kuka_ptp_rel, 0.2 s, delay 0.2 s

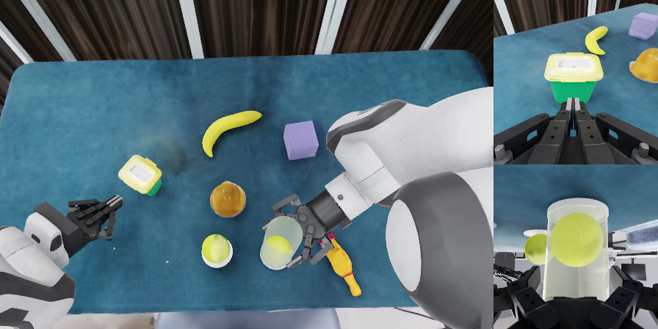R joints 15 26 -12 -139 57 98 -33, 291 -52 77, -53 78 -35, -83 -56 0, 85. L joints -21 11 53 -165 -111 115 122, 375 317 76, 73 -47 -50, -53 -85 0, 1. Camera 143 -4 857, 40 3 -92, 3 -100 -2

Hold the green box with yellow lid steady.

R: PTP_REL {A1 -0.47, A2 -0.88, A3 -1.33, A4 0.79, A5 -1.69, A6 -1.62, A7 0.88}
R: GRIP(85.0)
L: GRIP(0.0)
